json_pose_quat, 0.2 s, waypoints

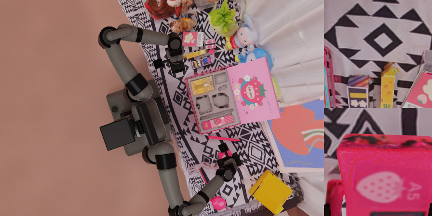R 357 -345 120, -1 1 -100, 100 8 -1, 67. L 263 241 202, -1 0 -100, 5 100 0, 86. Base. Camera 123 79 2000, 0 -2 -100, 94 -33 1
{"right": {"position": [0.357, -0.345, 0.120], "rotation": [0.006, -0.678, -0.735, 0.000], "gripper": 0.067}, "left": {"position": [0.263, 0.241, 0.202], "rotation": [0.006, -0.024, -1.000, 0.000], "gripper": 0.086}, "base": [0.000, 0.000, 0.000]}

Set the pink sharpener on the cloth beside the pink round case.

{"right": {"position": [0.358, -0.403, 0.118], "rotation": [0.007, -0.682, -0.732, 0.002], "gripper": 0.054}}
